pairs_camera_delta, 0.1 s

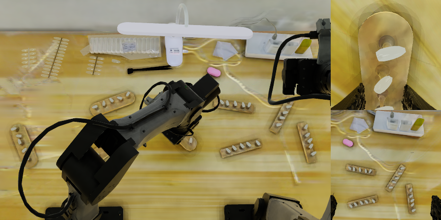R 289 -73 713, -1 -18 98, 100 -2 0, 94. L 34 58 967, -2 32 95, 70 -67 24, 37. Camera 967, 0 -30 -96

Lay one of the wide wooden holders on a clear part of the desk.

R: position x=+0 y=+0 z=+0 | L: position x=+9 y=-2 z=-6 rotation rx=+0.3 ry=+0.9 rz=-0.8 grip=-10
